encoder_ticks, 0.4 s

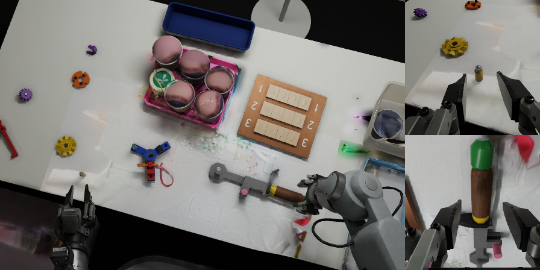R joints -57 54 -6 95 146 32 64, 331 -152 64, 3 26 -97, -100 8 -1, 48. L joints 90 -44 22 -84 -43 -46 -48, 206 381 57, 81 30 -50, 34 -94 -1, 32. Camera 142 42 1317, 22 6 -97, 26 -97 0
1400,2667,1974,3123,3711,2413,2778,48,3077,1545,2294,1093,1562,1520,1498,32

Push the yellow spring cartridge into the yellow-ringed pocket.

1402,2676,1970,3108,3710,2407,2772,48,3069,1546,2289,1103,1543,1524,1524,33
